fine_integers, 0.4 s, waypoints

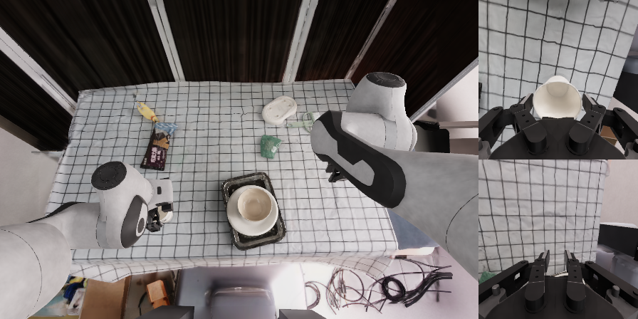R 491 -282 184, -21 0 -98, -98 -5 21, 28. L 388 259 76, -1 0 -100, -97 -22 1, 81. Camera 226 -11 854, 41 1 -91, 2 -100 0
49077,-28230,18364,21594,-20599,-2251,2754,38800,25935,7554,24513,-19558,-136,8134

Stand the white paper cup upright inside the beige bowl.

49047,-28215,18360,21530,-20684,-2178,2762,39115,25747,7489,24539,-19549,-27,6700
